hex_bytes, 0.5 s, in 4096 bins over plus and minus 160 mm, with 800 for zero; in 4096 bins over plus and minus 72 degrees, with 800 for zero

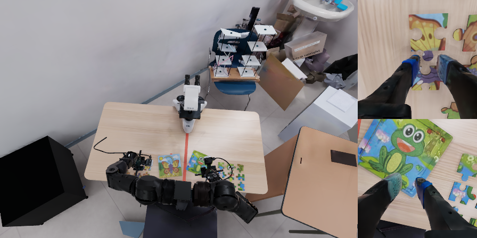R 178 1224 286, -7 87 49, 99 -1 17, 20. L -230 1302 315, 21 98 -2, -9 0 -100, 21. Camera 1319, 1 89 46, 100 -1 0

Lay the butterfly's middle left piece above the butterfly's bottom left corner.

800800800800800800C5EAB479675F8177F57A2C8C
